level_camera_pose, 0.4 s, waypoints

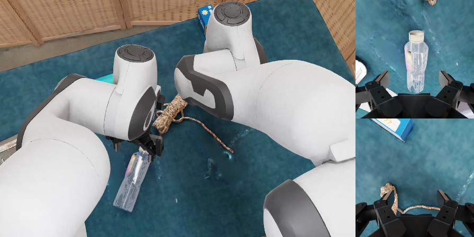R 103 889 413, 0 100 0, 81 0 -59, 71. L -111 880 219, -10 93 -35, 95 -2 -32, 82. Camera 995, 0 94 34, 100 0 0
R526722353500600500581500441071 L472720305490593465595498468082

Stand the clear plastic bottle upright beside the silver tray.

L475721307487591460595500468082
